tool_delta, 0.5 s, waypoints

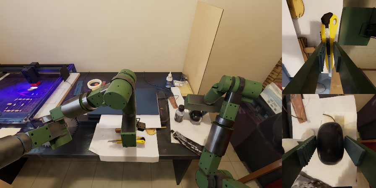R 273 497 452, 6 91 42, 99 0 -15, 57. L -40 477 292, 0 100 0, 3 0 -100, 16. Base. Head 0 40. Camera 559, 0 64 77, 100 0 0

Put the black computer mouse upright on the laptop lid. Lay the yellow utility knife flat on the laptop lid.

R561480511512496474485 L500500500500500500492 B500500500
